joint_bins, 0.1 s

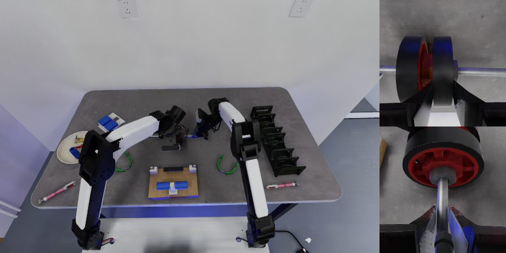R joints 14 143 124 -69 -46 -75, 452 -79 57, -14 70 -70, 98 2 -19, 14. L joints -38 122 101 -46 -19 143, 430 31 100, 48 1 -88, -3 100 0, 24. Camera -126 -53 815, 64 -1 -76, -1 -100 0

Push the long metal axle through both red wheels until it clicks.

128 127 127 130 129 129 0 128 128 128 128 128 128 0
